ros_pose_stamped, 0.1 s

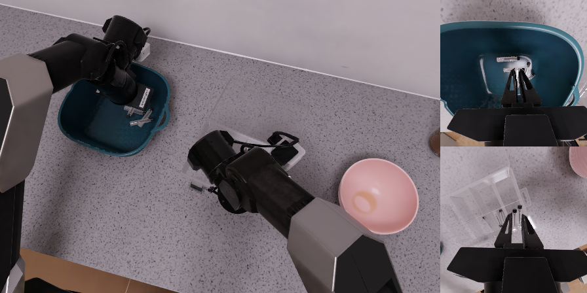R 338 -37 71, 37 -24 -90, -53 -85 0, 17. L 458 271 47, 23 -1 -97, -8 -100 0, 8. Camera 141 0 748, 35 9 -93, 25 -97 0
right_pose: {position: {x: 0.3384, y: -0.0367, z: 0.0713}, orientation: {x: 0.937, y: -0.269, z: 0.214, w: 0.064}}
right_gripper: {position: 0.0167}
left_pose: {position: {x: 0.4583, y: 0.2715, z: 0.0467}, orientation: {x: 0.993, y: -0.041, z: 0.114, w: 0.002}}
left_gripper: {position: 0.0082}

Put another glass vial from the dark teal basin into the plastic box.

right_gripper: {position: 0.0000}
left_pose: {position: {x: 0.4591, y: 0.2705, z: 0.0542}, orientation: {x: 0.992, y: -0.040, z: 0.121, w: 0.003}}
left_gripper: {position: 0.0000}
